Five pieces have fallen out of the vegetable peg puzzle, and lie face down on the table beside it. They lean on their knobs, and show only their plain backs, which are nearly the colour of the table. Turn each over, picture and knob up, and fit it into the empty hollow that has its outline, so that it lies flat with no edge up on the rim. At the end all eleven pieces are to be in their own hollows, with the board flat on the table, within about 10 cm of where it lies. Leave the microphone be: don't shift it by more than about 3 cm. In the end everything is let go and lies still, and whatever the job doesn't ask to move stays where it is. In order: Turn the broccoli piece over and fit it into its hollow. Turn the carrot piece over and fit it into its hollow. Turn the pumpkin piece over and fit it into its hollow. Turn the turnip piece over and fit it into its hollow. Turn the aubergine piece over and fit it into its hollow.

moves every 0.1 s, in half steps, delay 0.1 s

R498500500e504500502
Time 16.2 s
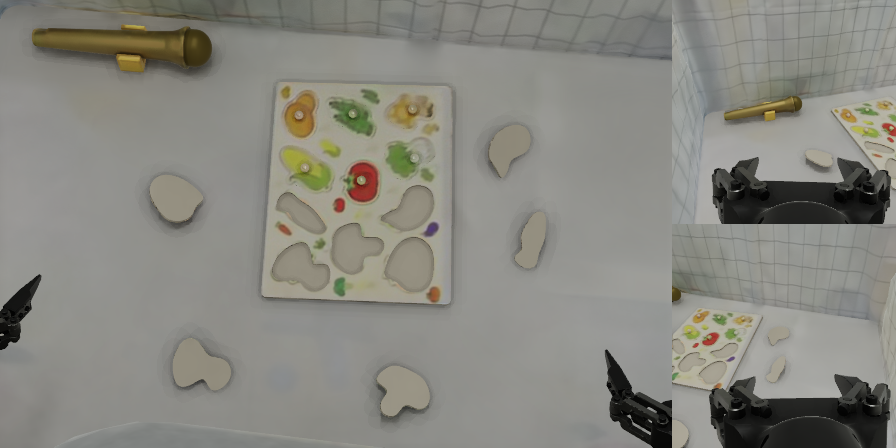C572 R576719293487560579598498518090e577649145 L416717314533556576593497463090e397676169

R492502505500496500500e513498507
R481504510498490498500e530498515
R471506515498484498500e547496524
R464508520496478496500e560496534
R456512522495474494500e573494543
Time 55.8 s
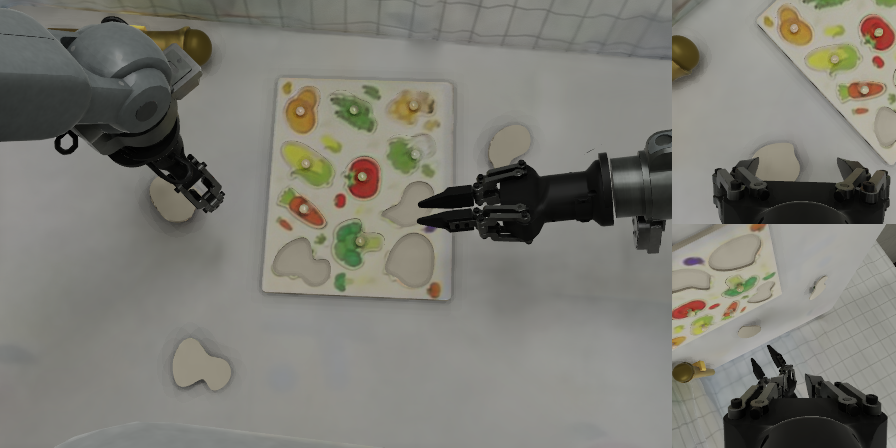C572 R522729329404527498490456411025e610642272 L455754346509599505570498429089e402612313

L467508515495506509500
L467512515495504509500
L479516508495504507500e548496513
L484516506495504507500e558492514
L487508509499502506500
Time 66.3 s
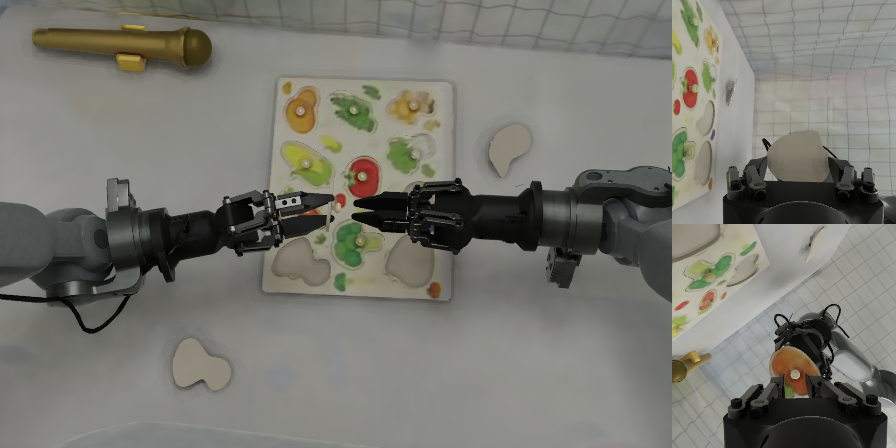C572 R504734332400506508490442419025e603659274 L500733332598501519500400500069e385657301

R476496498500500504500
R476496498
R476498498
R474496499
R480494498
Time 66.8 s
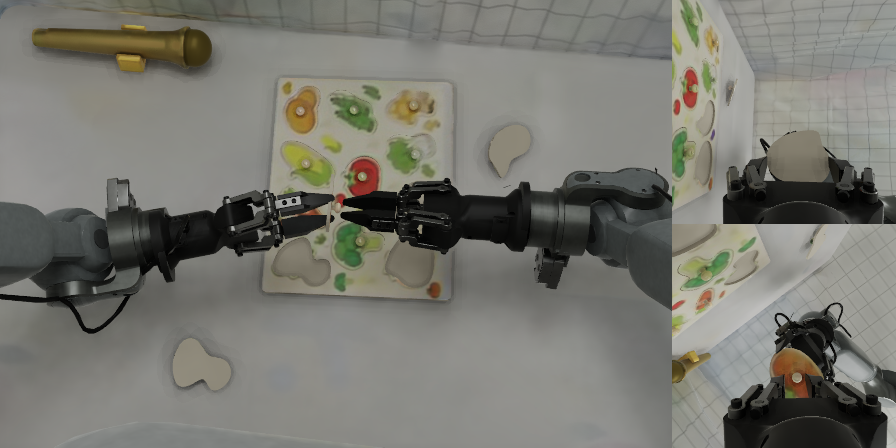C572 R501734333401505509490442419025e602660275 L500733332598501519500400500069e385657301

R484494498502498502475
R488496499502498502476
R488496499500498502485
R490496499500498502493 L502498496
R490496499 L502498496
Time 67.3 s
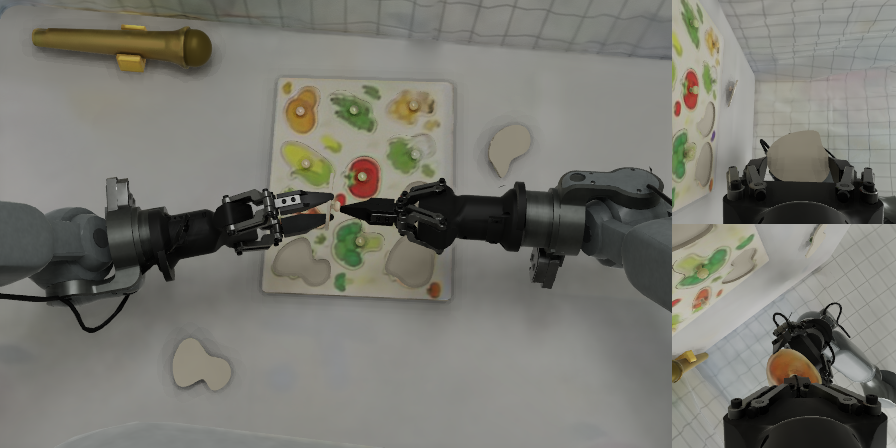C572 R500734332400504508491442419000e601660276 L499733332598501520501400500069e385657301

R490498499 L502500496
R492498499 L504500496
R494498499 L504500498
R494496499 L504498498
R494496499 L504498496
R494496499 L504500496
R494498499 L504500498
R494498499 L504498498
R494496499 L504498496
R494496499 L504498496
R494496499 L504498496
R494496499 L504498496
R494496499 L504498496
R494496499 L504498496
R494496499 L504498496
R494496499500500500524 L504498496
R494496499500500500524 L504498496
R494496499500498502521 L506498495
R491492491500496504508 L508500497
R489492491 L506502499
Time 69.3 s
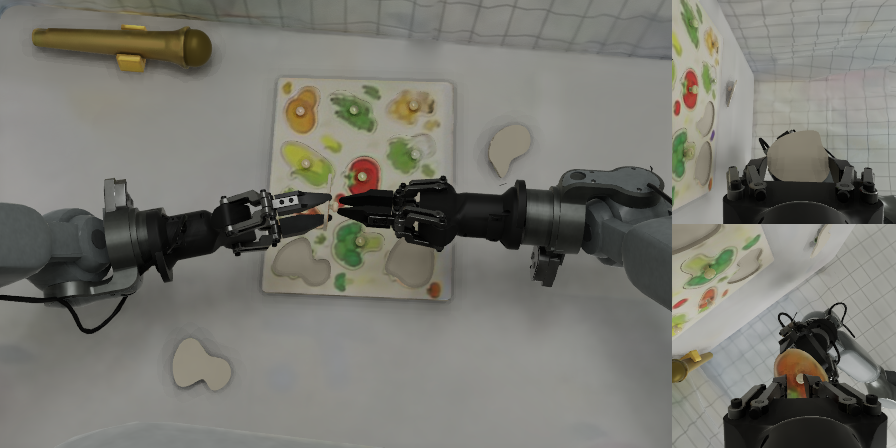C572 R499734333401505509490443419022e601660276 L499733332598500519500400500069e384657301

R498496496
R500498496
R500498496
R500498496
hold
R512498497
R524498496
R530500497
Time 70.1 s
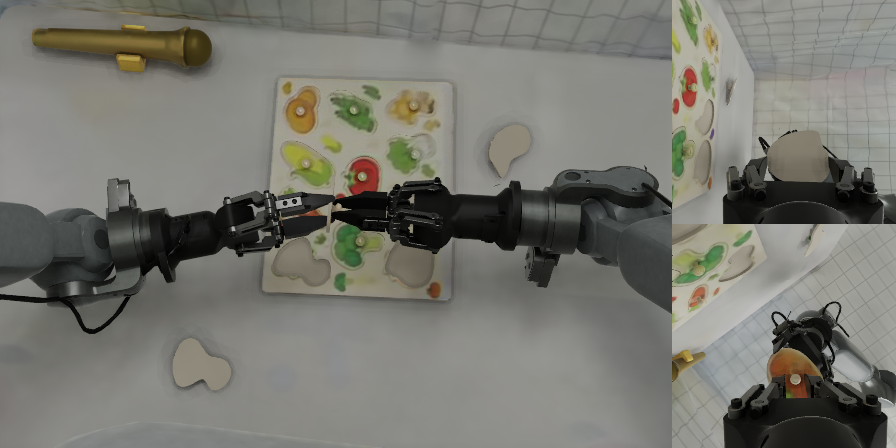C572 R499733332400503507492443418023e601660276 L500733332598500519500400500069e385657301

R537504504
R531506507
R529506507
R527506507
R529508507
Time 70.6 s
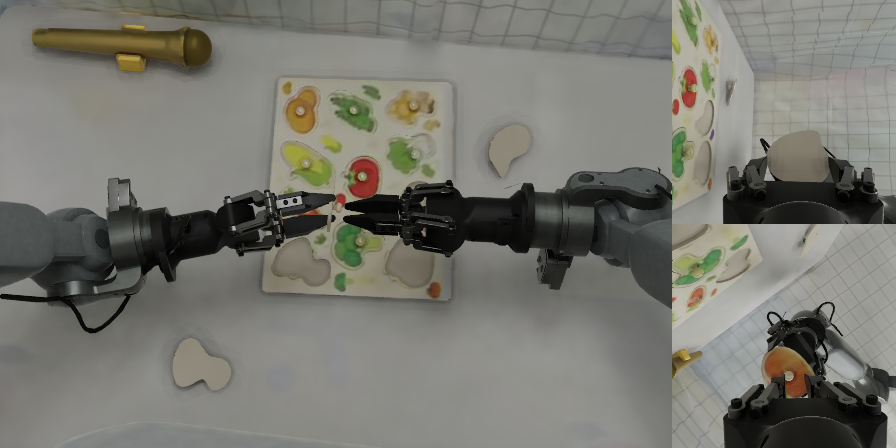C572 R502732331400502506493443418024e602660275 L500733332598500519500400500069e385657301

R529508507
R529506505
R527506505
R523508506
R517508506
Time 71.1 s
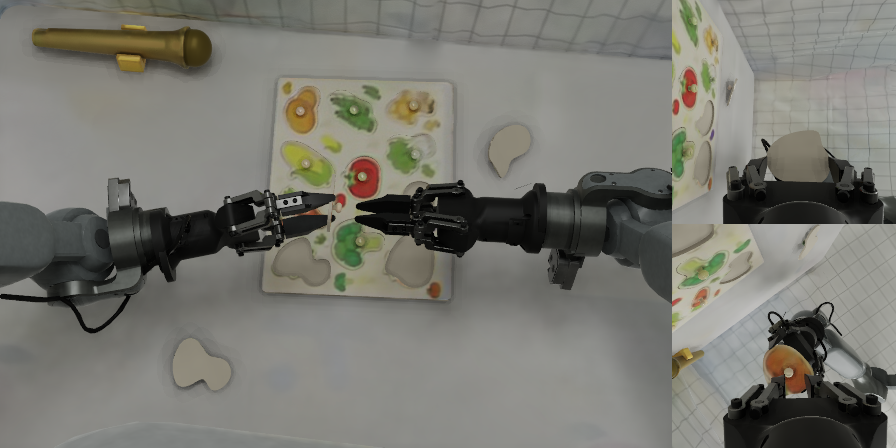C572 R505732331400502507493443418024e603660274 L500733332598500519500400500069e385657301

R515508507
R515506507
R515506507
R511506505
R506504501
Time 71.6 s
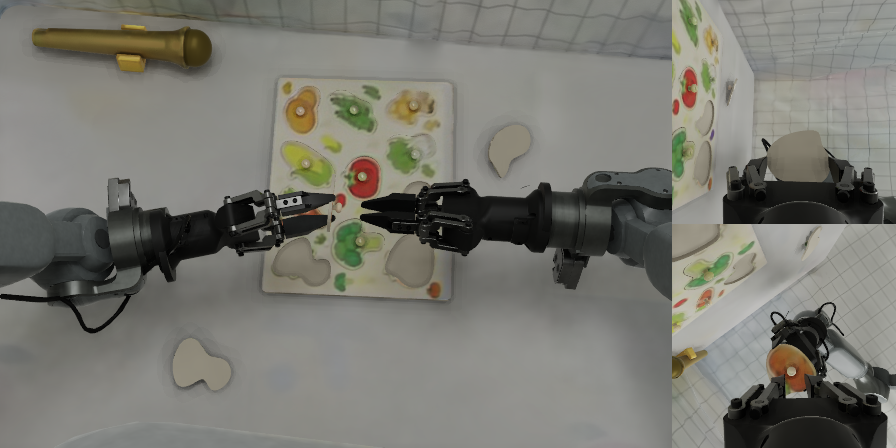C572 R506733331400503507492443418024e603660274 L500733332598501519500400500069e385657301

hold
hold
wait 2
R486500501
R476500502
R472498499
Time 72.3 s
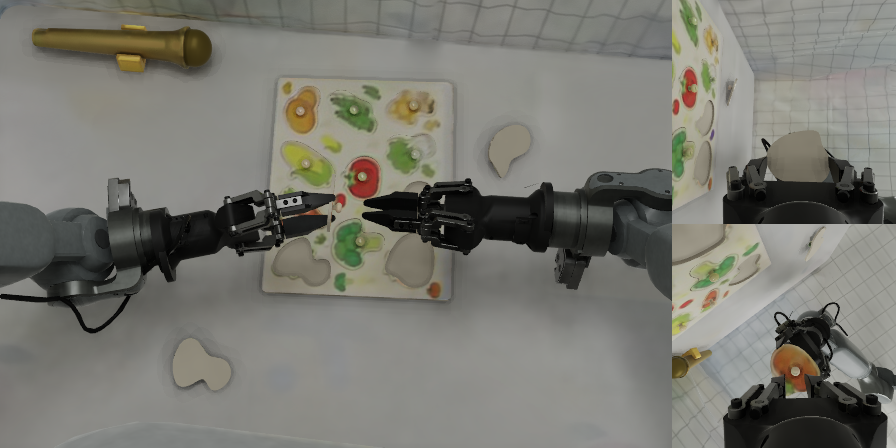C572 R507733332400504509490443419024e603660274 L500733332598501519500400500069e385657301

R470496499
R472496499
R474496499
R478496498500498504500
R478496498
